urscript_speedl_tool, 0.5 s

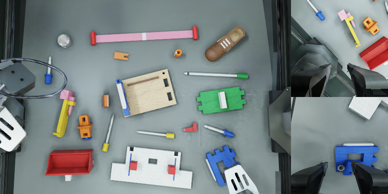R 245 670 -201, 0 100 -1, -38 1 92, 47. L -301 509 -15, -10 100 -2, 76 6 -65, 28. Camera 714, -1 100 7, 100 1 0

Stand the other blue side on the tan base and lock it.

speedl(in_tool([0.007, 0.000, 0.054, -0.01, 0.00, 0.03]), a=5) # right
rq_move(68) # right
speedl(in_tool([0.000, 0.000, 0.001, 0.00, 0.00, 0.00]), a=5) # left
rq_move(144) # left
